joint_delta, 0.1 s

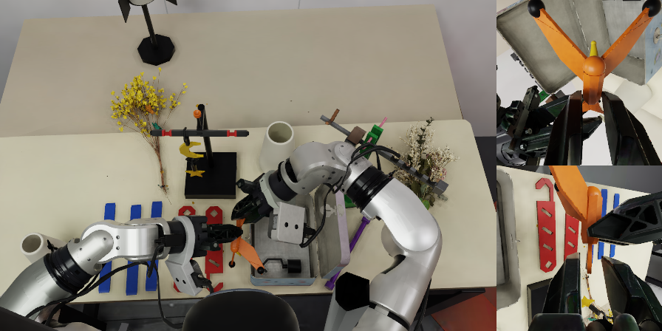R joints -94 -53 72 16 22 -60 64, 243 3 184, -18 63 -75, -3 76 65, 15. L joints -62 78 -39 -30 20 -38 -31, 220 15 181, 22 -79 -58, 35 61 -71, 13. Camera -9 -3 864, 46 -2 -89, -5 -100 -1

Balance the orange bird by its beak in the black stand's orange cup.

R504500497500497499501488 L500500500500500500498493
